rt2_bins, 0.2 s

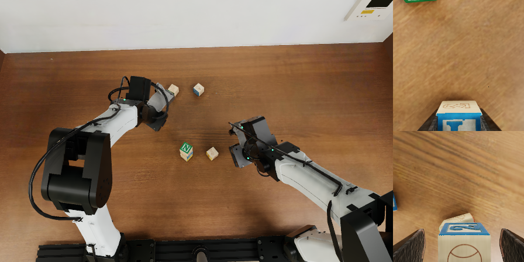R 297 -128 51, 39 15 -91, 38 -93 1, 59. L 435 143 23, 34 -26 -90, -62 -79 0, 30. Camera 69 30 787, 37 -2 -93, -3 -100 1

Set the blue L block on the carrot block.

0 129 129 131 128 126 128 102 129 128 131 127 127 129 204
